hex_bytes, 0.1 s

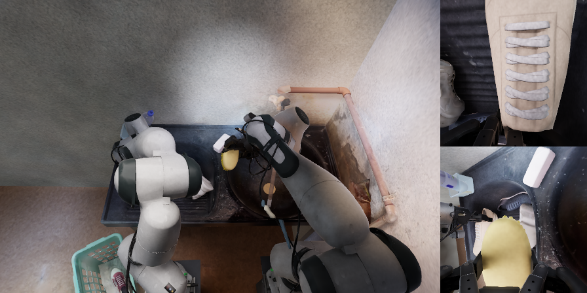R 34 891 544, -61 78 8, 78 62 -10, 65. L -311 1133 581, 13 97 -23, -99 12 -4, 11. Camera 1102, -1 84 55, 100 1 0

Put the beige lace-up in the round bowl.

800800800800800800B9E83F7D375787B7F67FBFFF
